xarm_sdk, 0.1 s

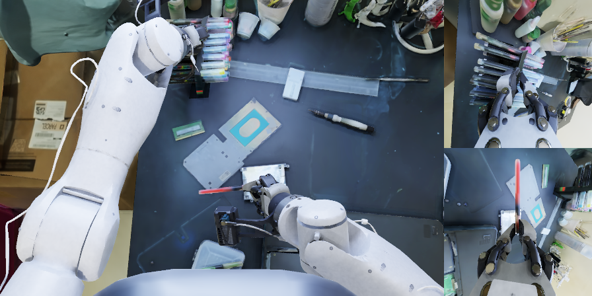R 376 -63 89, 46 40 -80, 81 18 55, 7. L 684 60 138, 56 -30 -78, 21 -85 48, 0. Camera 185 -5 1017, 28 1 -96, 4 -100 0
right.set_servo_cartesian([376.2, -62.8, 89.2, 145.2, -13.9, 111.8])
right.set_gripper_position(47)
left.set_servo_cartesian([683.8, 60.4, 137.7, 148.4, -24.2, 28.3])
left.set_gripper_position(0)

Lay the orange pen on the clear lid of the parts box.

right.set_servo_cartesian([339.8, -57.2, 89.8, 147.7, -15.6, 112.2])
right.set_gripper_position(0)
left.set_servo_cartesian([683.8, 60.4, 137.8, 148.5, -24.1, 28.2])
